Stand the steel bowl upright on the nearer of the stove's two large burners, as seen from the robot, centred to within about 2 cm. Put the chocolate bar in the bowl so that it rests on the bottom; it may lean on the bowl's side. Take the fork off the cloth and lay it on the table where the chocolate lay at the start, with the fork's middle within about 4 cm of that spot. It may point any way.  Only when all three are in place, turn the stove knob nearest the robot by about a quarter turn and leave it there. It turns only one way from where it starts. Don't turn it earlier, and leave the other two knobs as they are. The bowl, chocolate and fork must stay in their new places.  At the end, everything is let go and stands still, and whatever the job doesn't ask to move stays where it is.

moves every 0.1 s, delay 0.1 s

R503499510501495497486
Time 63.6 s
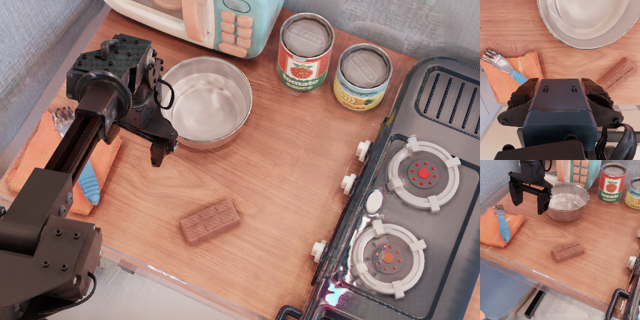C566 R469690339491599491411496546056

R504499518502491494486
R506498528502486490492
R505499533502483489500
R503504531502484490500
R502508525501487491500
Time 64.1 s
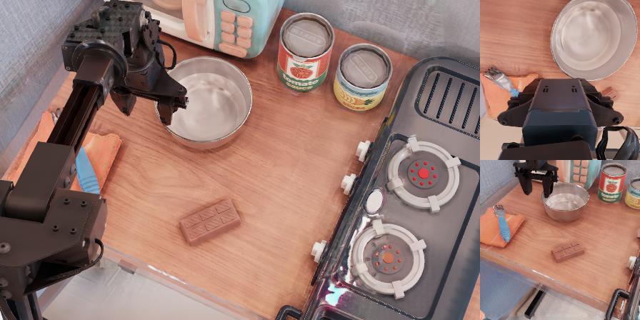C566 R473689351504600495405506529043

R501511517500492495500
R500511512500496498500
R499507505
R499503502
hold
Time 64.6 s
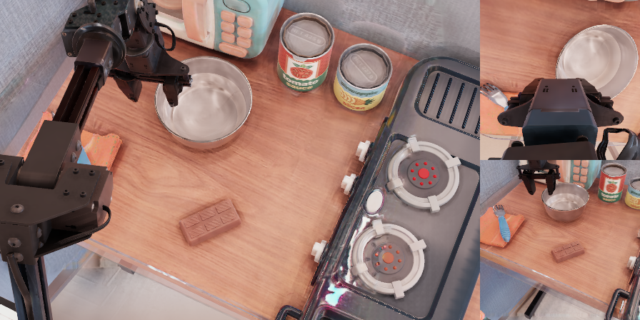C566 R474693357510599495403511521043

hold
R500505500
R500510500501498498500
R500512499
R500511499
R499510497
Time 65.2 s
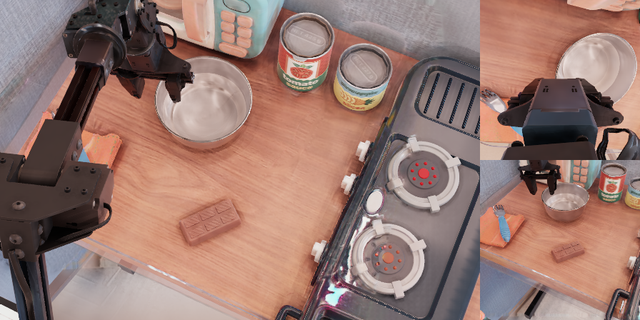C566 R475695359512599499403512520043

R499510497
R500510498
R500511497500499499500
R500508497
R500504497499499500460
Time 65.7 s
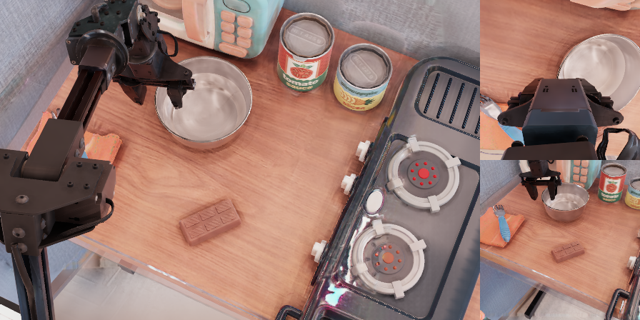C566 R475699358512599499403512519043

R499502498500500500460
R499502498500500500472
R500502498500500500492
R500502498500500500494
R500502498500500500494
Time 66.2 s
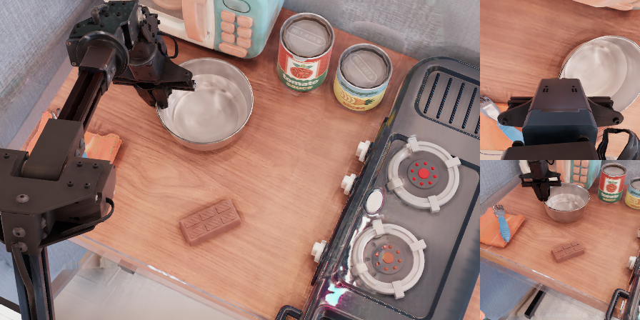C566 R475699358512599499402512518006

R500502498499501500494
hold
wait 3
R501489498
R503476496
R508458493
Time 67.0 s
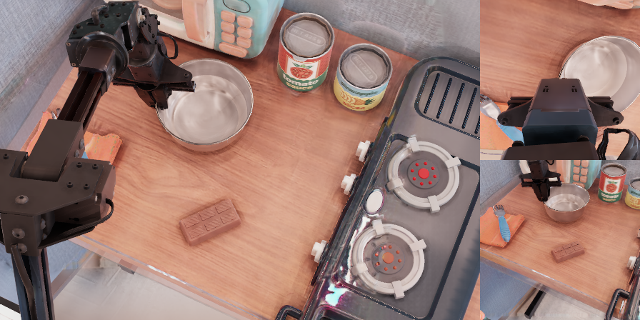C566 R475699357512599497402512518006

R512445492503502500494
R528452481504506499494
R541465470503508499494
R549479462502510500494
R551489457501511500495
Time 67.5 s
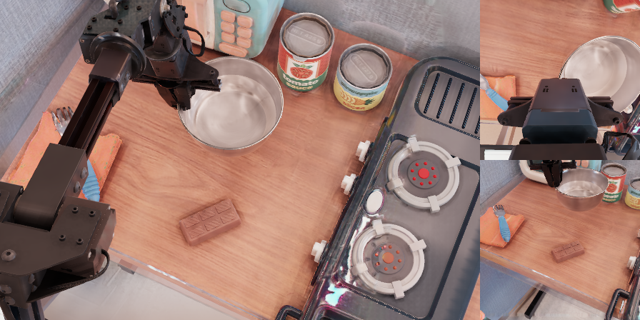C566 R486683348512599496404513523006

R551493457502510500495
R550493458503510499495
R550493458503511499495
R549493458503510499495
R545495462503509499495
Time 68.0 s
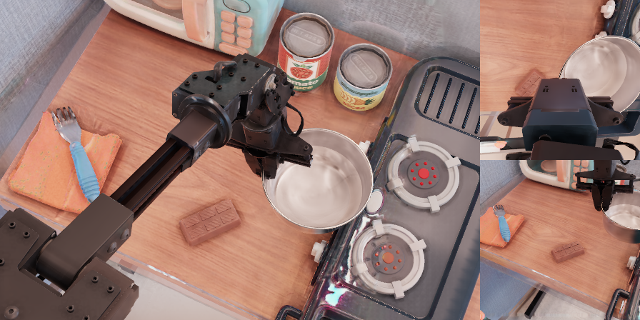C566 R509682327511599492407513536006

R541497465502508499495
R532503474502505499495
R525508480502503499495
R516510488
R509510493
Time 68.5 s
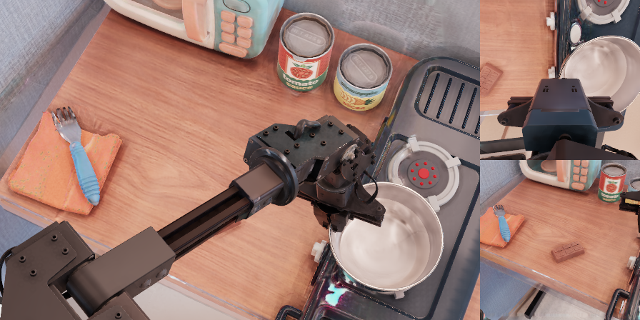C566 R524684314511599493410513543006

R506506497
R505503498
R504500500
R503499500
R502499500
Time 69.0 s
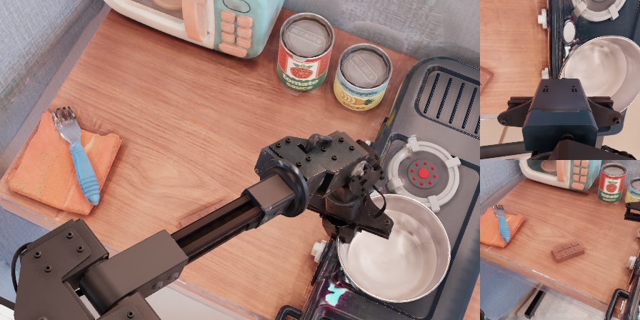C566 R526687313512599494411513543006

R501499500
R502498501
R502499500
R502499500
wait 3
R500499500500500500525
R500499500500500500525
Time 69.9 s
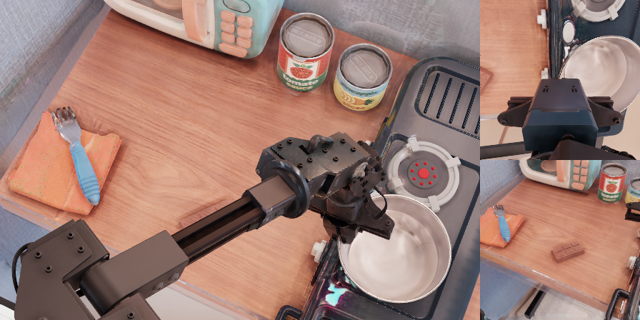C566 R527687312511599494411513543009

R500500500500500500518
hold
hold
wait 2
R500488501
R500476500
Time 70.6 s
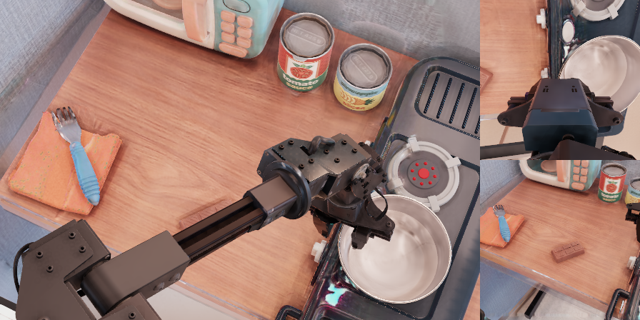C566 R527687312511599494411512543029

R487472503501506501500
R476469508503513500500
R461488512504519501526
R448509516504521503526
R444523515503521504515
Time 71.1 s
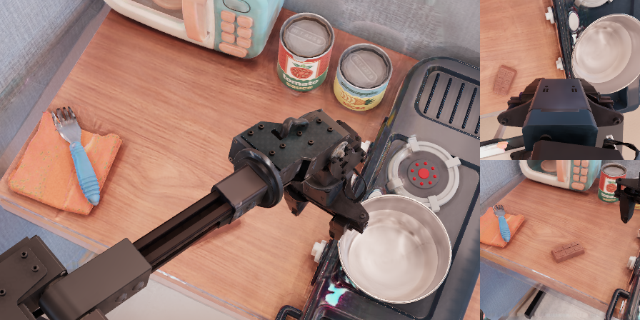C566 R517679314507600495423508563047

R448528515503520503500
R455527513504518503500
R461528511503516503500
R472527507502512502500
R480527504501509502500
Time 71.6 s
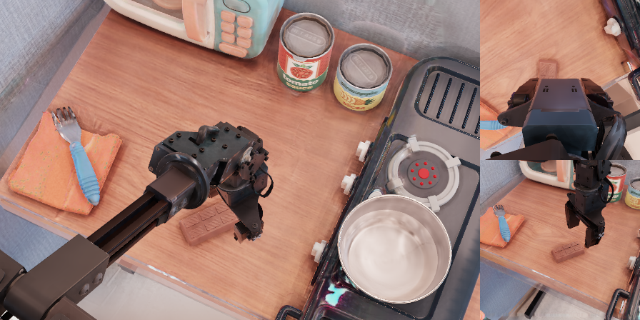C566 R495692320501600501450500587055

R487523502500505501500
R490519501
R493510501
R495504500
R497501500
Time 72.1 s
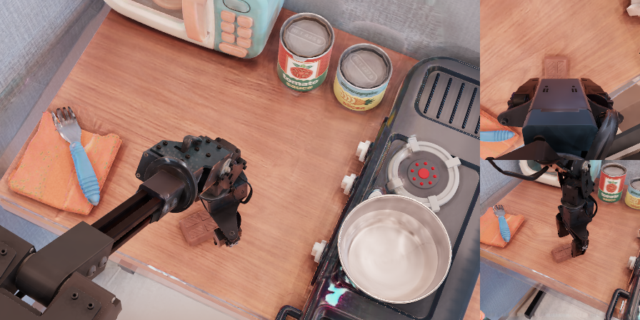C566 R491700321500600502455498589055

R497501500
R497501500
R497501500
R498501500
hold
hold
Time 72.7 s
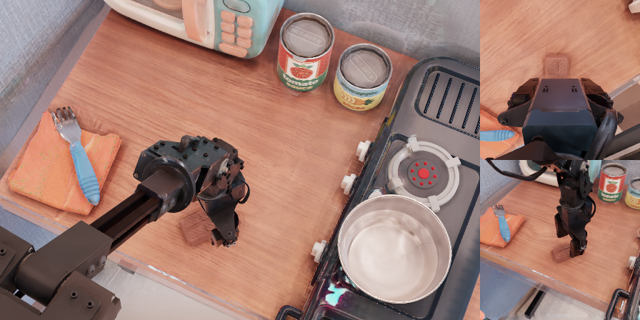C566 R490700321500600501455499589055

hold
R499504500
R499508500
R498510499
R499509499
R499508500
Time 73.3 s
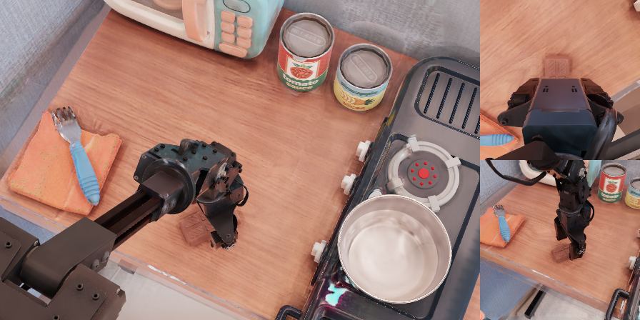C566 R490703321500600502455498589055

R499508500
R498508500499500501500
R498507499
R499504500499500500460
R500502500499500500460
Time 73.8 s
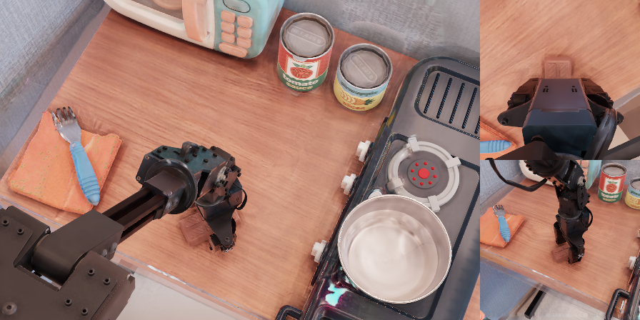C566 R490706322500600501456499590048

R500501500500499500460
R501501500500499500470
R500501499499499500470
R501501499500500500470
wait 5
R503487499
R506474498
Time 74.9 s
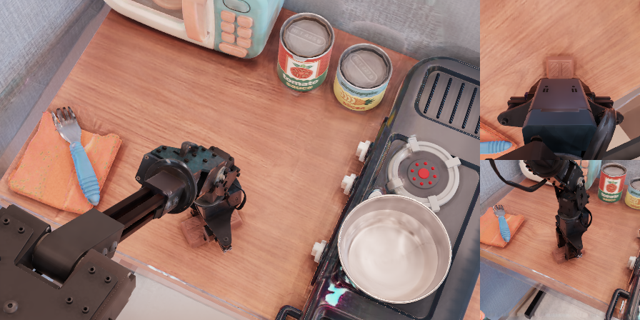C566 R489706322499600501456499590030

R510456497499494500490
R516441497501489499490
R528437496504487498490
R537440491503486498490
R550458484502487498490
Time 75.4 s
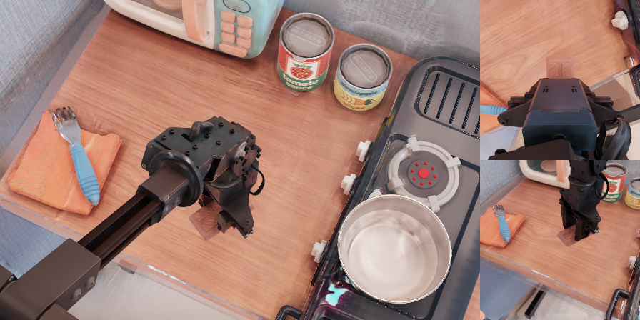C566 R495686319496600498440499580030

R560475480502487498490
R565486475500488499490
R566491475499489499490
R563499475499491500490
R559506475499494500490
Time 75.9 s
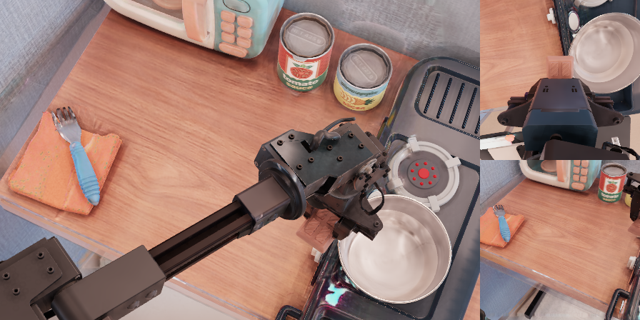C566 R524676312499600502420498560030

R539523481
R519535488
R507533495
R501527497
R499518498
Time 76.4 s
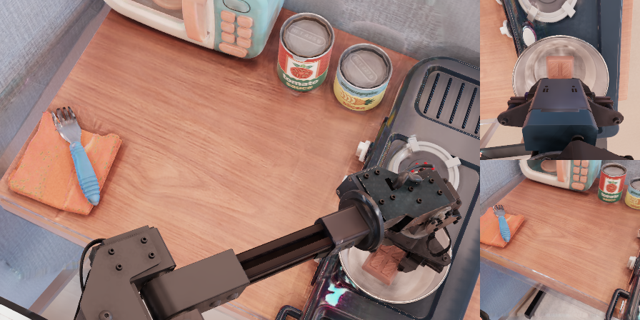C566 R538688307500600502418499558030

R499511499
R500505499
hold
hold
hold
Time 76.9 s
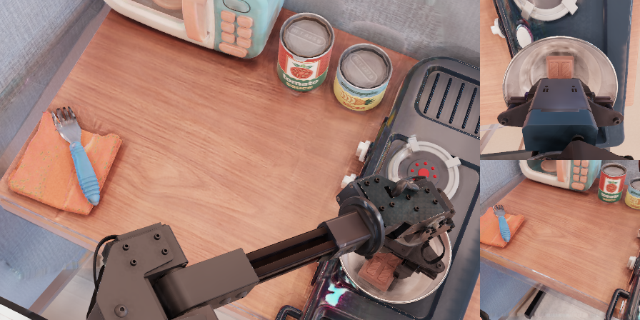C566 R538692307499600501418499558030

hold
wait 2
R500499499500500500515
R500499499500500500515
R500499499500500500512
hold
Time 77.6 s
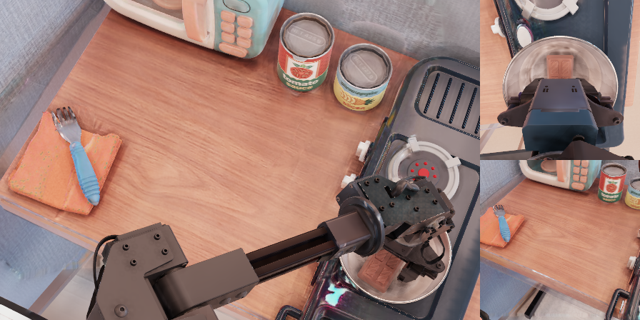C566 R538692307499600501418499557043

hold
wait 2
R500487500
R500473500
R497455502
R495442505501499498500
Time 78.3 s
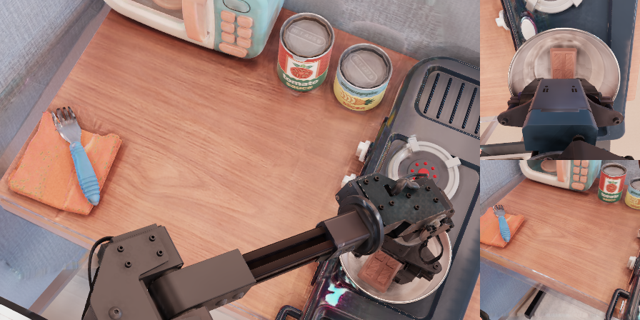C566 R536688306495600499418496557043

R474457515501491497500
R454479524501484497500
R440495531501479499500
R437502532501477499500
R438506530501478499492
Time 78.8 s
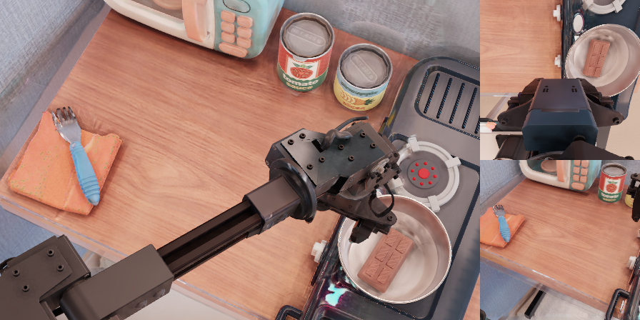C566 R520675312497600499409498541043

R438508530501478499492
R438511529500478499495
R437512529500478499500
R436513529501478499500
R436513528501478500500
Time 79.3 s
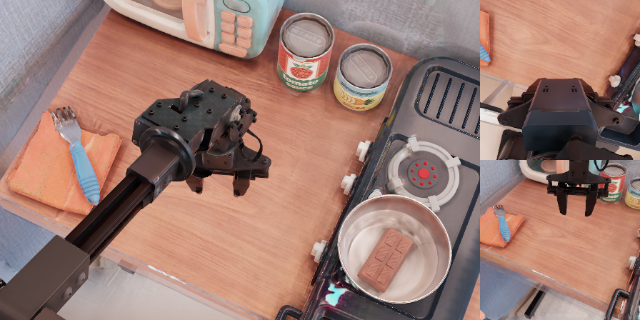C566 R491681325498600499400498506036

R436514527500478500500
R436515527500479500500
R440519524500480500500
R445522522500481500500
R458525517500487500500
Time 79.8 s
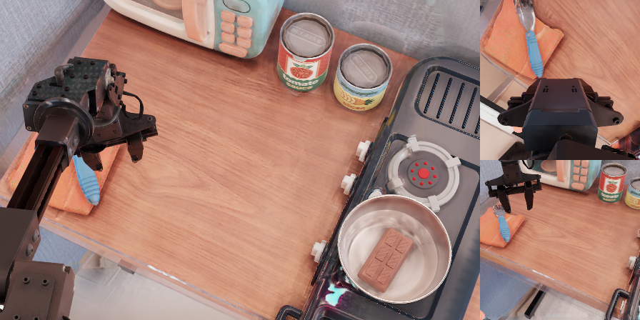C566 R463689335498600498404498472036

R468526514500492500500
R479522510
R484517508
R490509506
R494502505
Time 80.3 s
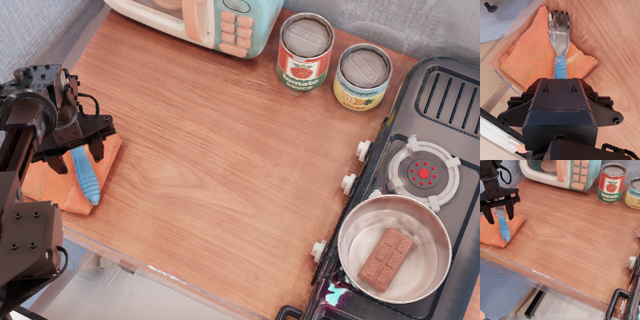C566 R452699338499600496407498463036

R496499504
R497499504
R497499504
R497499504
R497500502
R498500502
